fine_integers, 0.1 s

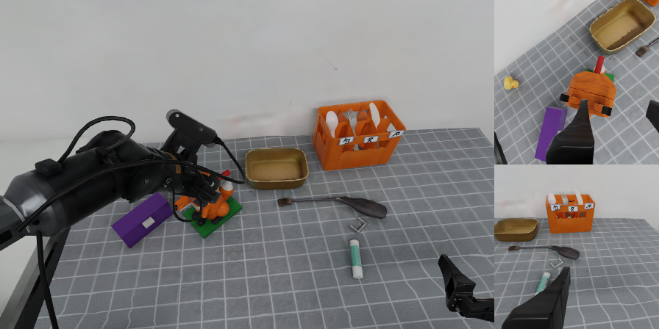R 173 -303 183, 94 -2 -35, -1 -100 2, 100. L 334 147 210, 54 -16 -83, -53 -82 -19, 66. Camera 11 42 616, 66 2 -75, -1 -100 -3
17345,-30255,18322,25594,98,17787,9960,33443,14691,21006,-28404,9280,-9205,6587

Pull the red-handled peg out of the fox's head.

17345,-30256,18323,25594,98,17787,9960,36456,12047,20055,-27803,10560,-7761,6181
